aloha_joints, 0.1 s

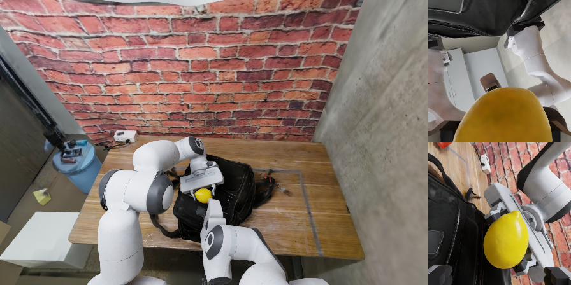R joints 11 -33 42 -165 -119 152 127, 306 21 285, 93 17 -33, 36 -18 91, 78. L joints -2 32 -13 -102 -29 57 35, 374 43 274, -97 -21 -12, 17 -94 29, 65. Camera -47 -3 1146, 64 1 -77, 3 -100 1
[-0.034, 0.557, -0.224, -1.773, -0.508, 0.998, 0.608, 0.83, 0.190, -0.580, 0.737, -2.875, -2.071, 2.655, 2.211, 1.00]

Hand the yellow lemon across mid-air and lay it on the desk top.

[-0.039, 0.584, -0.223, -1.742, -0.508, 0.970, 0.580, 0.78, 0.187, -0.595, 0.729, -2.859, -2.101, 2.666, 2.244, 1.00]
